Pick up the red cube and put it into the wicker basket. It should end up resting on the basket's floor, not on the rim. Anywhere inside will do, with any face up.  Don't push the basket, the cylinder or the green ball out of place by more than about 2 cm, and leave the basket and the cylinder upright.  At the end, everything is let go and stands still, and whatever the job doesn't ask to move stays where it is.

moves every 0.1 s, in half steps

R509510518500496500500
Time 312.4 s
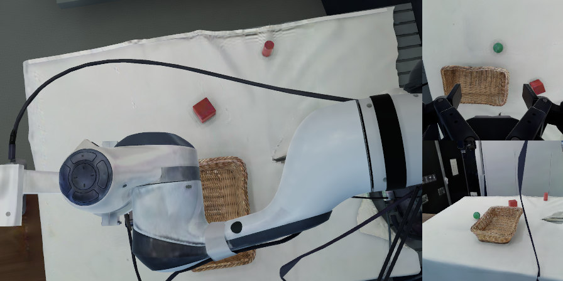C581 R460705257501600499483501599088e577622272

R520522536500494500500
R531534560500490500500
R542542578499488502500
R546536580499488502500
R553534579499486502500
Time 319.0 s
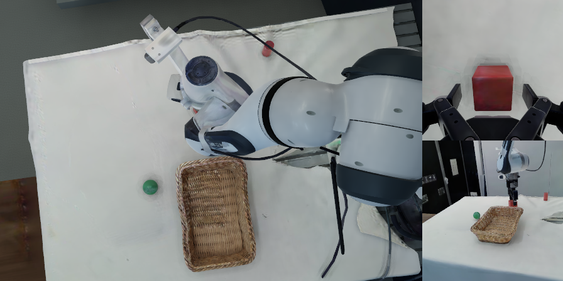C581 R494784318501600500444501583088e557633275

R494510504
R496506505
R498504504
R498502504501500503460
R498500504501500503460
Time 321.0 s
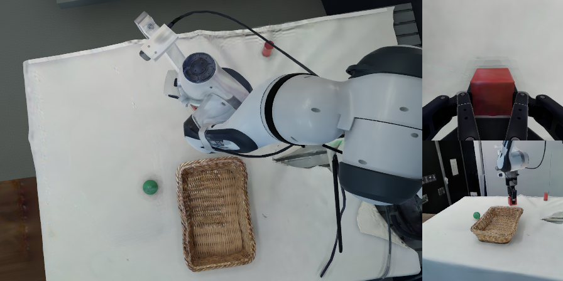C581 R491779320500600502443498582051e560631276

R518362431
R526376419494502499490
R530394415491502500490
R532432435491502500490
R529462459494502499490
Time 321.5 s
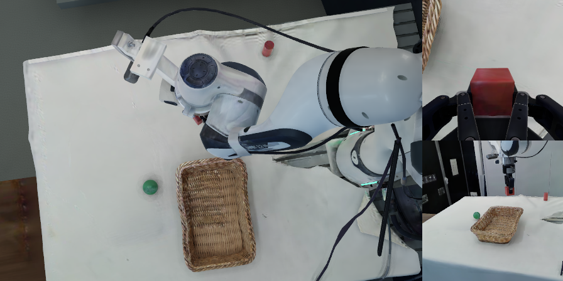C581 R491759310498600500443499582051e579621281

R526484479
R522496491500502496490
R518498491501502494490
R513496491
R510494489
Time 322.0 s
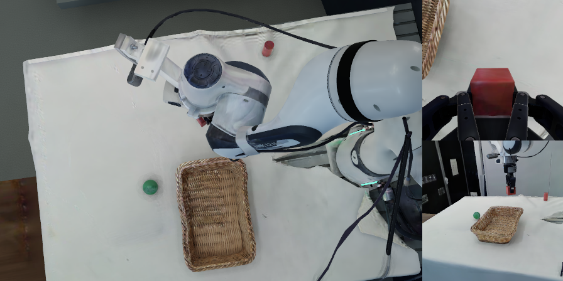C581 R493759309500600500443500582051e582620283

R504494491
R503494495
R501494498
R502496501
hold
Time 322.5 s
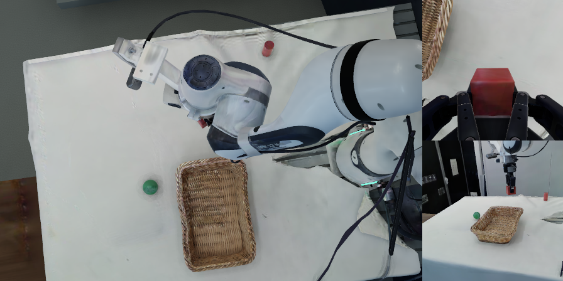C581 R494758308501600500444501583051e583620283

hold
hold
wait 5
R501496476
R504492451
R507488421
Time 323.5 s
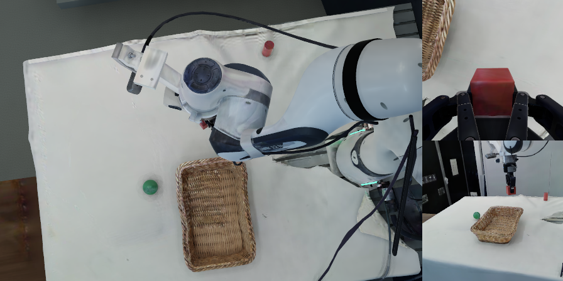C581 R494758306501600501444500583051e584620284

R510486398
R511486396
R512490397
R515492401
R517494401
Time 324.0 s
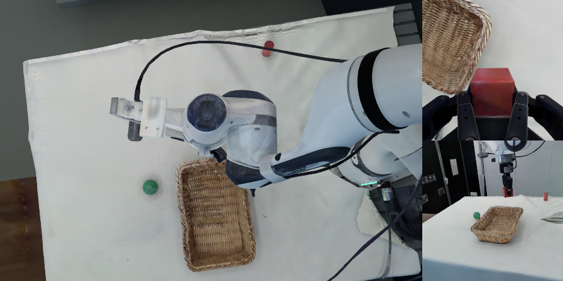C581 R496756288500600500444500583051e588619285

R517498401
R516502399
R516504399
R514510398
R513514400
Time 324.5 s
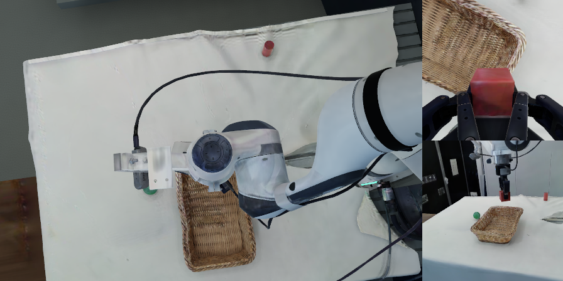C581 R498756269500600500443500582051e589618283

R513520400
R510530402
R507542403
R504552411
R502572423
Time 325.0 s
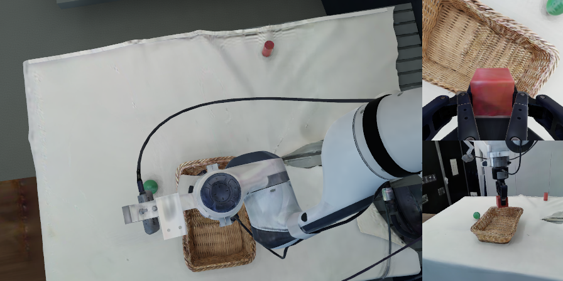C581 R501759252500600499442501582051e588619278

R498584435
R495576455503506499490
R492578471
R487572480
R485558486
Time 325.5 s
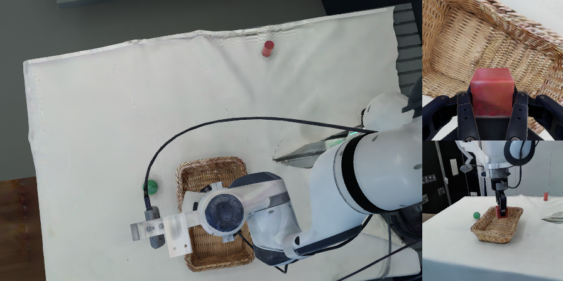C581 R503769245500600500444500583051e582621269

R483554489
R482550491
R483546494
R484546497
R483544498
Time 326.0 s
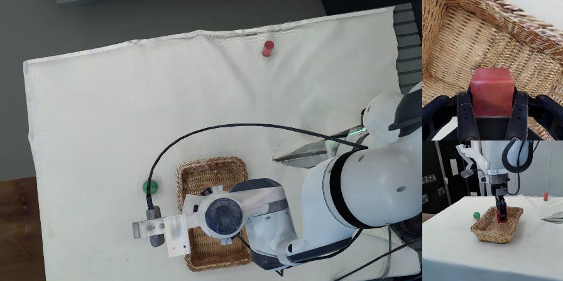C581 R503774243500600500444500583051e578623264

R484542501
R483542503
R483542503
R483536503
R485532504
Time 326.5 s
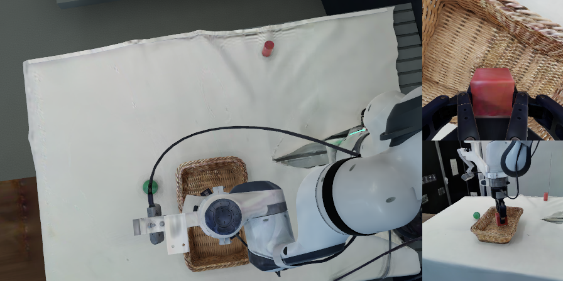C581 R503777243500600500444500583051e576625261

R486526502
R486524502
R486522502
R486522502
R488522503
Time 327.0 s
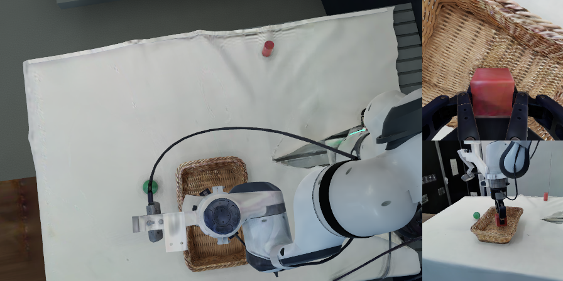C581 R502779243500600500444500583051e575626260

R490518502
R495512502
R498504499
R501496498
R501492498
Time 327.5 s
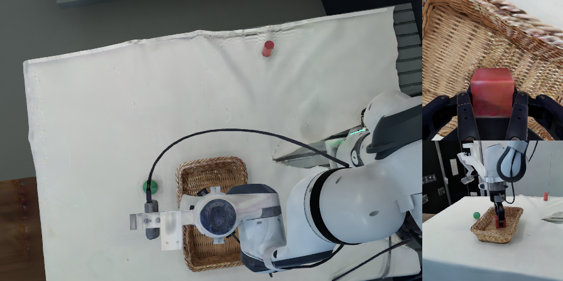C581 R501781244500600501444500583051e572627258

R503494499
R504494500
R504494500
R504494500
R504494500
R504494500
R504494500
R504494500498500499538
R504494500498500499538
R506496501498500499538
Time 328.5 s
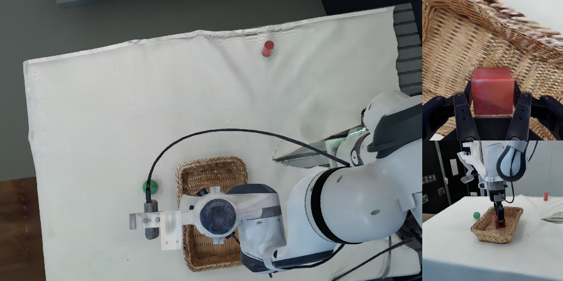C581 R500781243500600500444500583058e572627258

R508498502500500500531
R508500502501500498519
R506502501501500498507
hold
hold
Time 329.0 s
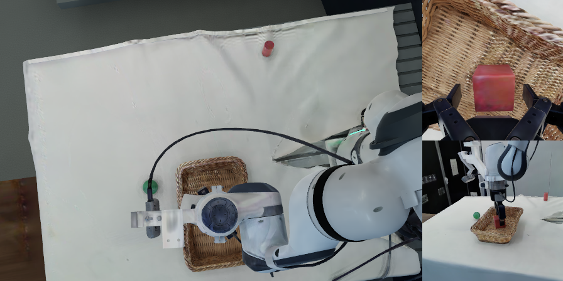C581 R502780244500600500444501583089e573626259

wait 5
R496482500
R496462500
R496432500
R496406498
R497388496
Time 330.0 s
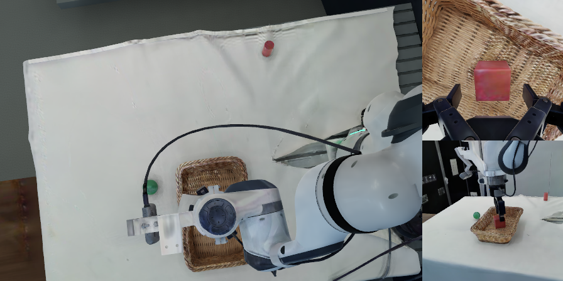C581 R501775244501600501444500583089e576624262

R500380496
R502392496
R501408498
R500442500
R499470502
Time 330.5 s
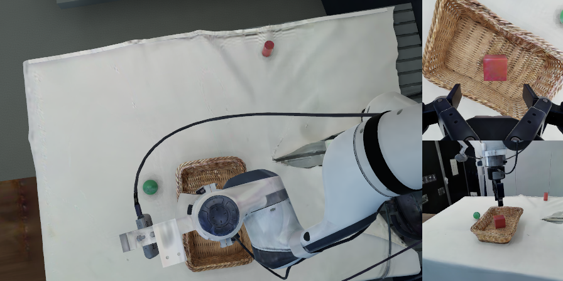C581 R502756243501600498444502583089e588619276

R497492505
R496502507
R496504507
R496504507
R496504505
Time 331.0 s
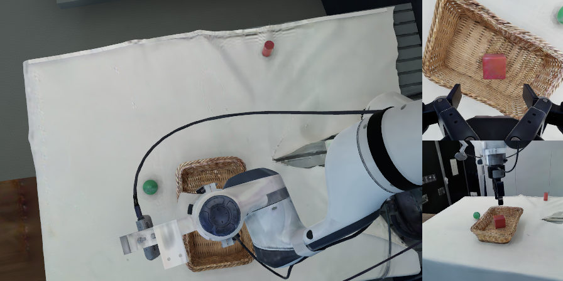C581 R502755244501600499444501583089e589619278

R497502501
hold
hold
hold
hold
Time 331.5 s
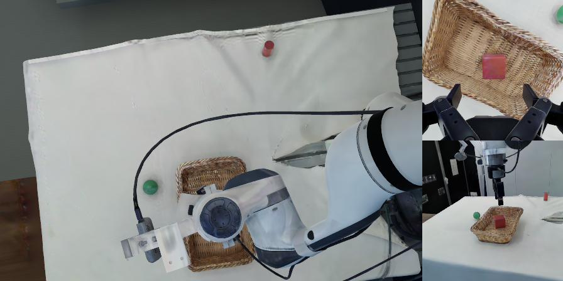C581 R502755244501600500444500583089e589619277

R497502501
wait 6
R496500498
R496500498
R496500498
R496500498
hold
hold
hold
hold
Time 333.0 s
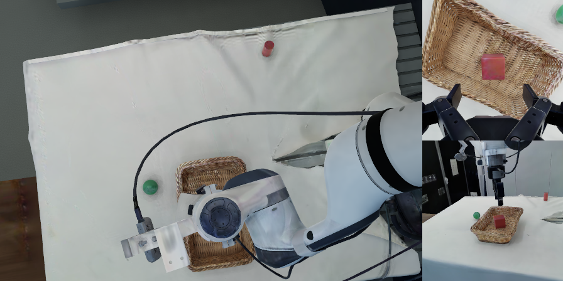C581 R501756244500600500444500583089e588619277

done
